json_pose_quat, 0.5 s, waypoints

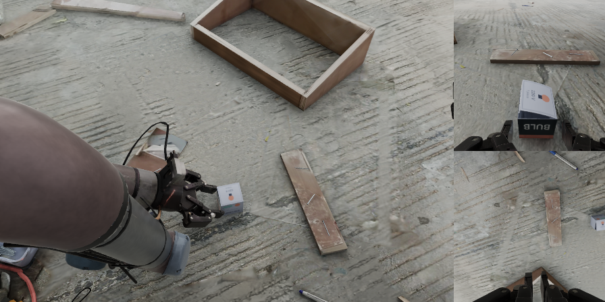R 372 -297 425, 49 0 -87, 1 100 1, 12. L 486 33 31, 14 -78 -61, -99 -17 0, 63. Camera 59 38 759, 62 -4 -78, -7 -100 0
{"right": {"position": [0.372, -0.297, 0.425], "rotation": [0.254, 0.007, 0.967, 0.001], "gripper": 0.012}, "left": {"position": [0.486, 0.033, 0.031], "rotation": [0.283, 0.686, -0.578, 0.338], "gripper": 0.063}}

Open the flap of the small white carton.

{"left": {"position": [0.489, 0.017, 0.018], "rotation": [0.282, 0.686, -0.579, 0.338]}}
